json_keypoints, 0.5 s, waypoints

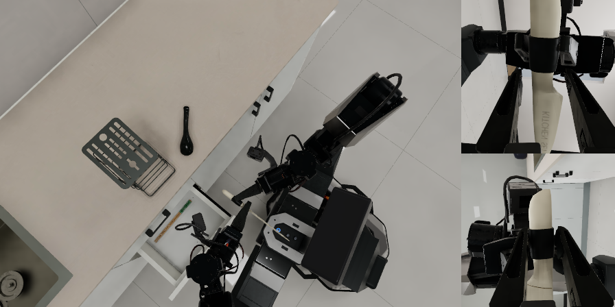R 181 -12 113, 61 79 -10, -3 -10 -99, 23. L 150 -2 113, -4 -99 -12, -3 -12 99, 42. Camera 174 37 802, 11 -20 -97, -88 -47 0
{"right": {"points": [108.2, -106.7, 124.5, 181.4, -9.8, 134.1, 180.2, -14.0, 91.7]}, "left": {"points": [154.8, 116.6, 128.2, 149.0, -6.2, 143.9, 150.6, 1.4, 82.8]}}

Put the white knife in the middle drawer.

{"right": {"points": [108.3, -107.0, 125.0, 181.5, -11.4, 123.6, 180.9, -13.3, 103.7]}, "left": {"points": [155.6, 114.3, 128.4, 150.5, -5.9, 123.5, 150.8, -3.4, 103.6]}}
